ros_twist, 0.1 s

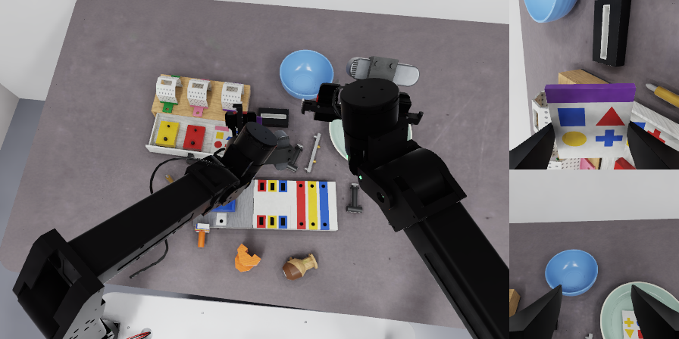R 455 -133 285, 87 -3 -50, -4 -100 -1, 56. L 450 57 101, 77 1 -63, -63 -7 -77, 55. Camera 144 5 763, 31 3 -95, 9 -100 0

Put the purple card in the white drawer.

right_twist: {linear: {x: 0.000, y: 0.000, z: 0.000}, angular: {x: 0.00, y: 0.00, z: 0.00}}
right_gripper: {position: 0.056}
left_twist: {linear: {x: -0.028, y: 0.041, z: 0.004}, angular: {x: 0.51, y: 0.22, z: -0.45}}
left_gripper: {position: 0.014}
